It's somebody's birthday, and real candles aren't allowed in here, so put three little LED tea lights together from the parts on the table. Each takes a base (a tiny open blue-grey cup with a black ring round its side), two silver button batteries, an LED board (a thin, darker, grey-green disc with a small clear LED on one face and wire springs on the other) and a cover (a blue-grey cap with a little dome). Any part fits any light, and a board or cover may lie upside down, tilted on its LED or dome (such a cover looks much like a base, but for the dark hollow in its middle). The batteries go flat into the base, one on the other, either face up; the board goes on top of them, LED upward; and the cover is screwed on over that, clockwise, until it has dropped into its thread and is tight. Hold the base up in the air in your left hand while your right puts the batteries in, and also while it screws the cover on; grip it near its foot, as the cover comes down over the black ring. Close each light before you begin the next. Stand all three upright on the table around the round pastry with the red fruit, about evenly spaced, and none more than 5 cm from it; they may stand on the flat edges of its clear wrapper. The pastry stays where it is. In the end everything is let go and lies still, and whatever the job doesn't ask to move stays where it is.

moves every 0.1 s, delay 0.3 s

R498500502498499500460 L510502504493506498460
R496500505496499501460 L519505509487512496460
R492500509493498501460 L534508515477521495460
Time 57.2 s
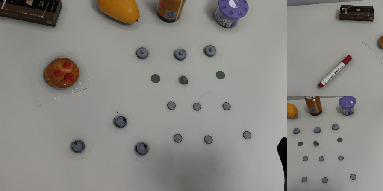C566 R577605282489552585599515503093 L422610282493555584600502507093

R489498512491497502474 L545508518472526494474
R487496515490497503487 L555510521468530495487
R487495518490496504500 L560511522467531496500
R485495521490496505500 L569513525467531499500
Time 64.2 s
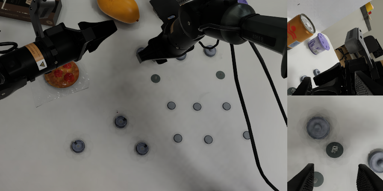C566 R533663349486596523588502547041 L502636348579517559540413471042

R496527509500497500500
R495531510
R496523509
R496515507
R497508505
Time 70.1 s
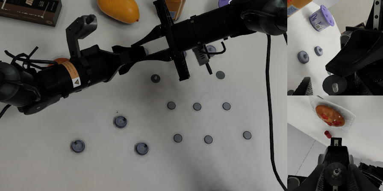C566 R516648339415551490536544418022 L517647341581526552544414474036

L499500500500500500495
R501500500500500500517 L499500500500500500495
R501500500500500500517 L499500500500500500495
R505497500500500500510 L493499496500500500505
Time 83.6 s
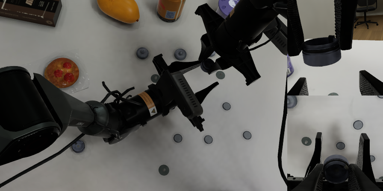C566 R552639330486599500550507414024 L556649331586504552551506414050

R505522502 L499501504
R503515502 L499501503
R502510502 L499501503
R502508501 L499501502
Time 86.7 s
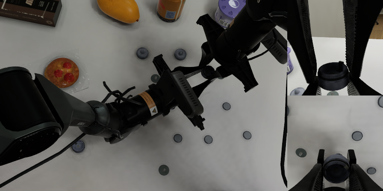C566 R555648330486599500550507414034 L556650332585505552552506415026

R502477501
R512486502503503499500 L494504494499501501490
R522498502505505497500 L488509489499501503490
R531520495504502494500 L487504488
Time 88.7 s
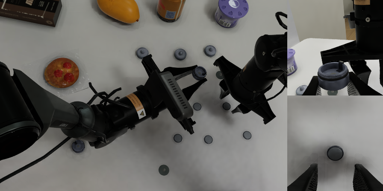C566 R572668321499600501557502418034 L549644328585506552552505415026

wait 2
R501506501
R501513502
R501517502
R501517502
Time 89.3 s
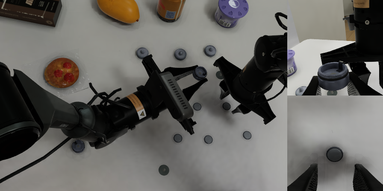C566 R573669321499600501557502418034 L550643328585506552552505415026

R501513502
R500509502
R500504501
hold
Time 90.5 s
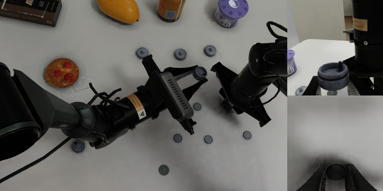C566 R574675322500600501558501418018 L550643328585506552552505415026

R496473503499503501490 L500505501
R492462507499505502490 L501509502
R485446512499508505490 L502516504499499501490
R479435515500509507490 L502522505497499501490
R473430516501508509490 L506522507
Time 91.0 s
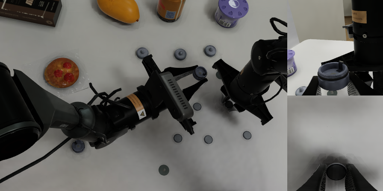C566 R573670323500600501557501418018 L550644328585505552552505415026

R468429515501506510490 L509520508
R467445509498501508490 L513509510500500500490
R468459504496497507490 L516501510501501500490
R475483499496497504490 L511501507
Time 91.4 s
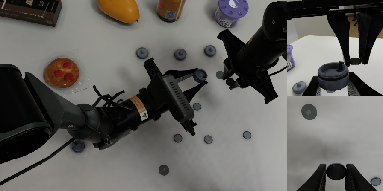C566 R565647331491600504549508413018 L553649330585505553552505415026

R482500496497499503490 L506504504
R488507495 L501508501
R492507496 L500510501
R494503498 L499509500
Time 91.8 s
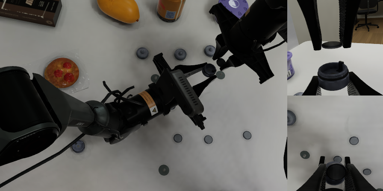C566 R558642331487599501551507414018 L556647332585503553553505415026

R495500499 L499509500
R496499499 L499507501
R496499499 L499505501
R496499499 L500503501
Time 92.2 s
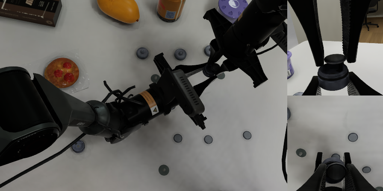C566 R557643331487599500551506414018 L556648332585504552552505415026

R496499499
R497499499
R498499499
R499499500
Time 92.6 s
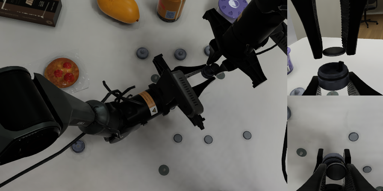C566 R557643331487599500550507414018 L556649332585506552552505415026

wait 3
R499502500
R497505500
R497506500
R498506500
R499504500
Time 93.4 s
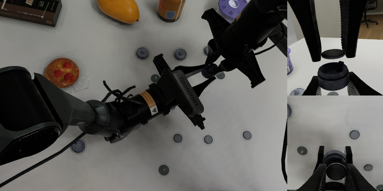C566 R556644330486599500550507414018 L556649332585505552552505415026

R499503501
R500502501
hold
hold
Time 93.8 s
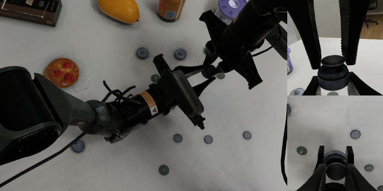C566 R555645330486599500550507414018 L556649332585505552552505415026

hold
hold
R500501500500500500514
R500500500500500500508
hold
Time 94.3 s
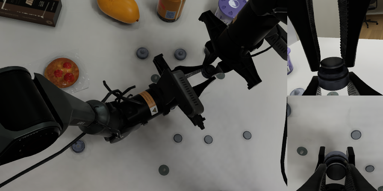C566 R555645330486599500550507414020 L556649332585505552552505415026

hold
R501494500
R502488500
R501489500500500500507 L489506506495497500490
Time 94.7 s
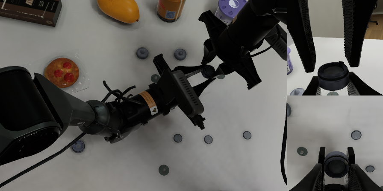C566 R555645331486599500550507414026 L556649332585505552552505415026

R501490501500500500507 L479513513491494500490
R501492500 L462512526489489499490
R501493500 L451505536489486498490
R503494498502502499500 L448487542497486498490
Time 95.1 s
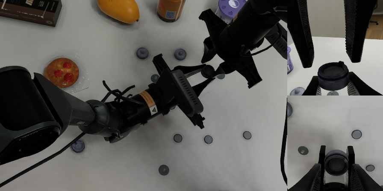C566 R555644331486599500550507414032 L553652334584509554554501416026

R504494497504504498500 L450472544505488499490
R504510490504499495500 L461467536511491500490
R505527485503493493500 L471470526513494502490
R502546482502482491500 L485480511509498502490
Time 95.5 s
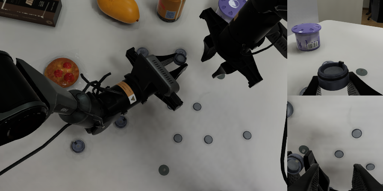C566 R555643330486599501548508413032 L538652346576512564565496424026

R499557482501474490500 L494487502506500501490
R498553486501473491500 L498491498503500500490
R498544491501476493500 L499492498
R500531497502485496500 L499492498
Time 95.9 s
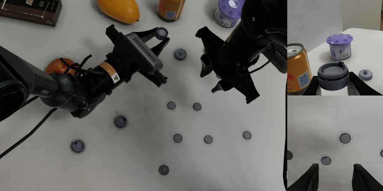C566 R556655324494600500559504420032 L531647352572508569569504428026

R500524500501492498500 L500492498
R501514501501496499500 L500494498
R501508501501497500500 L500496498
R501503500501497500500 L501498498
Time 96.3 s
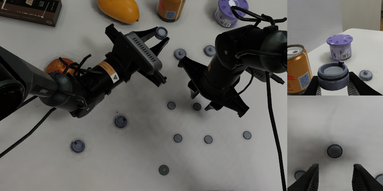C566 R555668321499600500573501432032 L531645352572507569569505428026

R501502500 L501499499
R501502499
R502502499
R502502499
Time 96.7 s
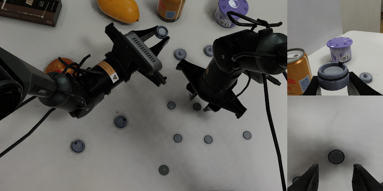C566 R555668321499600501574501433032 L531645352572507569569505427026

hold
hold
hold
R500506500
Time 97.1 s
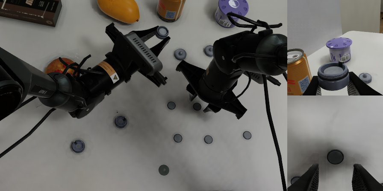C566 R555669321499600501575501434032 L531645352572506569569505427026

R500512501
R500516501
R500517501
R500513501
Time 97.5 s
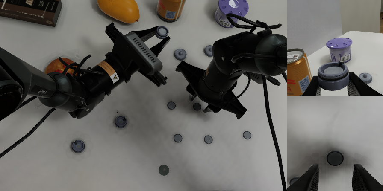C566 R555671321499600501575501434032 L531645352572507569569505427026

R500508501
R499504501
R500501500
hold
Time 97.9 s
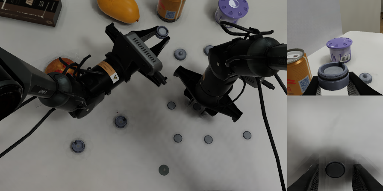C566 R555675321499600501576501435032 L531645352572507569569505428026

hold
R500501500500501500476
R500501500500501500476
R499501501500501500488
R499501501500501500491
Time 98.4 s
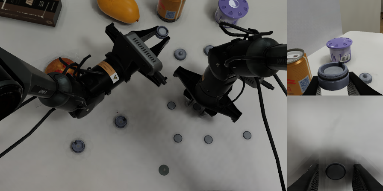C566 R555675321499600501576501435019 L531645352572507569569505428026

R499494501500501500491
R500487501500501500491
R500471505503504501490
R500455511506508502490
R499436516506523503490
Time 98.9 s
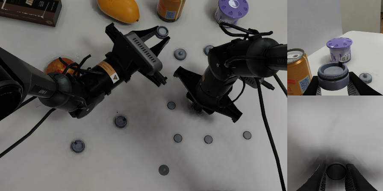C566 R555675321499600501576501434018 L531645352572507569569505428026

R498424519504536503490
R496423516498535507490 L507509492489500499490
R493427511493529511490 L515518485477500498490
R493450504491509511490 L529526472474501501490
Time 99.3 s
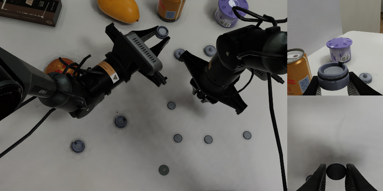C566 R554658326497600508562508422018 L531645352572507569569505428026

R493471499492494510490 L538529465476503504490
R495486497495490506490 L548518460495510503490
R497492497497493503490 L554508459511515500490
R499495498498498502490 L544498467521516496490
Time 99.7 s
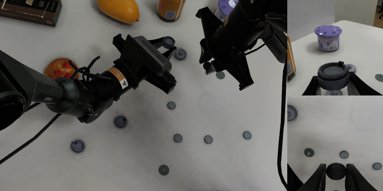C566 R552641330489599504545508411018 L538651345573522565568490428026

R499495498 L533490474524515494490
R502502499 L517490485517509495490
R505508500 L508494493509505497490
R505509500 L503500496503502499490
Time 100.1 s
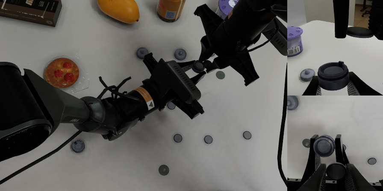C566 R552640330487599502551508414018 L554651334582512555556500417026

R505508500 L502504497
R502504501 L501504498
R501502501 L501504498
L501504498
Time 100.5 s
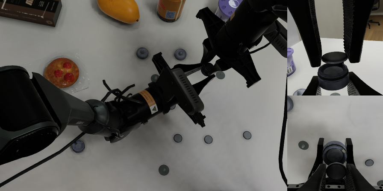C566 R554642330487599499551506414018 L555648333584505553553504415026

L501502498
hold
hold
hold
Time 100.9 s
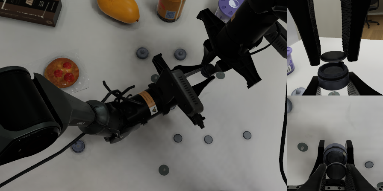C566 R554643330487599500551506414018 L556649332585505553553505415026

hold
hold
hold
R501503501
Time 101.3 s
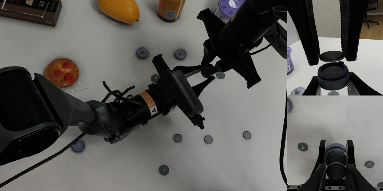C566 R554643330486599500550507414018 L556649332585505553552505415026

R503506502
R503507502
R502507502
R501504501
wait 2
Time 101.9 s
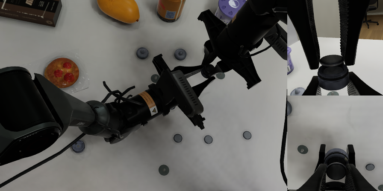C566 R555645330486599500550507414018 L556649332585505553552505415026

hold
R500500500500500500514
R500500500500500500508
hold
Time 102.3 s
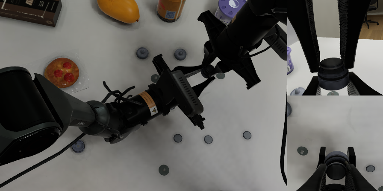C566 R555645331486599500550507414019 L556649332585505553552505415026

hold
R501494500
R501488500
R513486507502498497500
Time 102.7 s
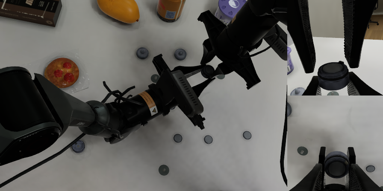C566 R555645331486599500550507414026 L556649332585505553552505415026

R523484515506495495500
R533502522505492493500
R539520526504490490500
R535541525501493490500
R528554523499497492500
